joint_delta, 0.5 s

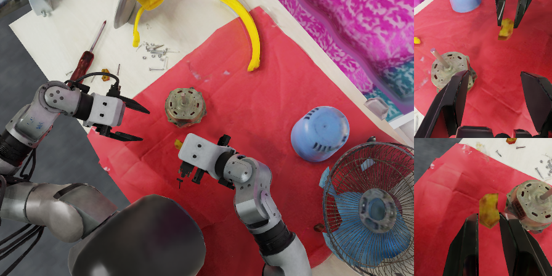R joints -76 -19 49 -9 23 43 55, 200 131 142, -23 75 -62, 92 38 11, 16. L joints 42 56 57 -31 -44 14 -69, 161 224 163, 50 -67 -54, -84 -53 -12, 49. Camera 123 -13 949, 15 16 -98, 74 -67 0

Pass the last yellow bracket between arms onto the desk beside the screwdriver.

R395618530671484434567484 L485512447456512513555501
